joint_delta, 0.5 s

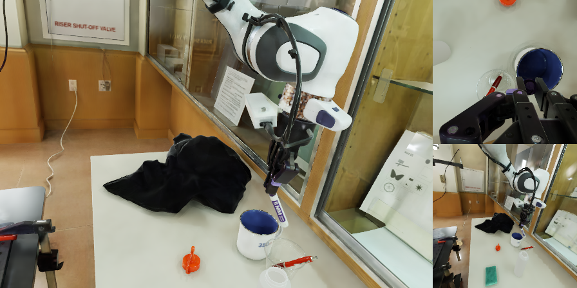R joints 3 34 -10 -95 10 122 10, 648 -52 225, -11 7 -99, 38 92 2, 18. Camera 284 -464 545, 43 81 -41, 90 -42 12

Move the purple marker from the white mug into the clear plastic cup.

R493544496562499460510482
